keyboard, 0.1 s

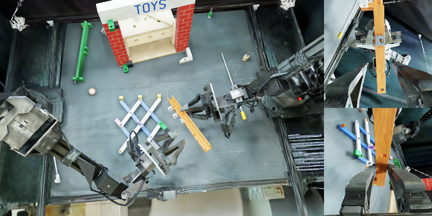R 67 702 224, -93 29 -22, -36 -86 37, 19. L 47 674 132, 71 1 70, -36 -86 37, 43. Camera 818, -1 95 32, 100 1 0

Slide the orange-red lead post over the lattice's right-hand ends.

R> x13 L> d1 w1
